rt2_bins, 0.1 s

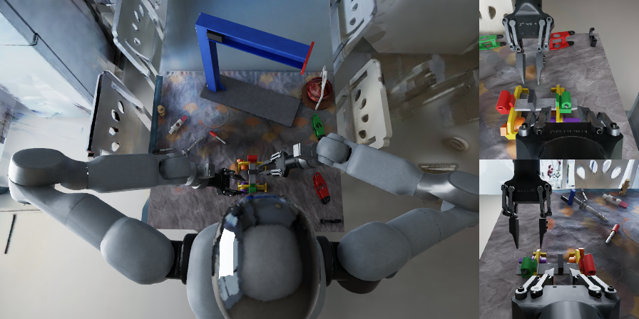R 321 -35 98, 0 71 -70, 100 0 0, 26. L 258 27 94, 1 -71 -70, -100 0 -1, 45. Camera -8 28 1217, 31 1 -95, 2 -100 -1

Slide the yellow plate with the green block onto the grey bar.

0 128 128 128 128 128 128 190 128 128 128 128 128 128 141
